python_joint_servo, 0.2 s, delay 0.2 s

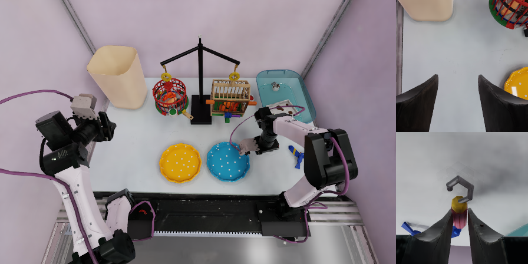R joints 12 95 54 -49 5 -93, 271 -293 34, 2 -7 -100, 97 25 0, 16. L joints 29 47 58 -43 32 18, 248 355 286, 90 -11 -42, -12 -99 0, 48. Camera -123 9 849, 51 3 -86, 1 -100 -3
right.servo_j([0.214, 1.667, 0.948, -0.861, 0.088, -1.622])
right.gripper.move(0.016)
left.servo_j([0.511, 0.823, 1.021, -0.753, 0.551, 0.309])
left.gripper.move(0.048)

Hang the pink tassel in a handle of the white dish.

right.servo_j([0.251, 1.529, 0.999, -0.843, -0.178, -1.419])
right.gripper.move(0.000)
left.gripper.move(0.049)
